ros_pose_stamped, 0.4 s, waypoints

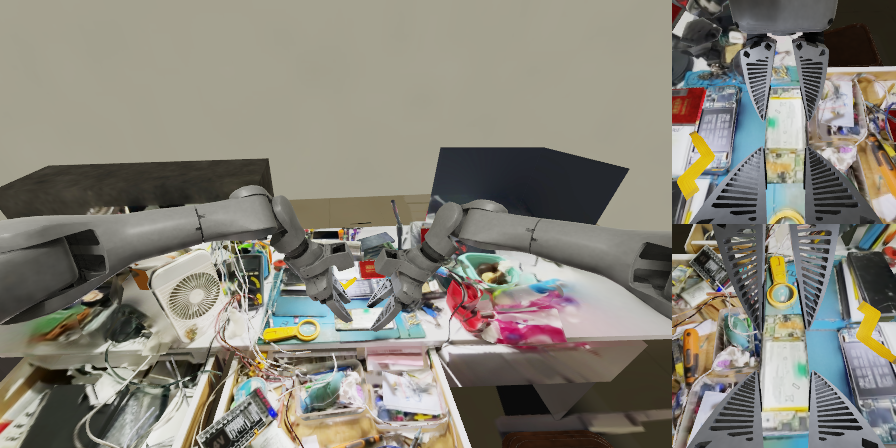R 532 -70 57, -2 48 -88, 100 3 0, 66. L 529 4 88, 7 -45 -89, -100 -6 -5, 50. Base. Camera 50 25 666, 84 1 -54, 0 -100 -1
right_pose: {position: {x: 0.5323, y: -0.0702, z: 0.0567}, orientation: {x: -0.677, y: -0.694, z: -0.171, w: 0.178}}
right_gripper: {position: 0.0656}
left_pose: {position: {x: 0.5288, y: 0.0040, z: 0.0876}, orientation: {x: 0.704, y: -0.671, z: 0.183, w: 0.142}}
left_gripper: {position: 0.0498}
base: {forward: 0.0000, left: 0.0000, turn_left: 0.000}

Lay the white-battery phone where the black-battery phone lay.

right_pose: {position: {x: 0.5328, y: -0.0762, z: 0.0373}, orientation: {x: -0.681, y: -0.690, z: -0.172, w: 0.177}}
right_gripper: {position: 0.0547}
left_pose: {position: {x: 0.5287, y: 0.0040, z: 0.0876}, orientation: {x: 0.704, y: -0.671, z: 0.183, w: 0.142}}
left_gripper: {position: 0.0507}
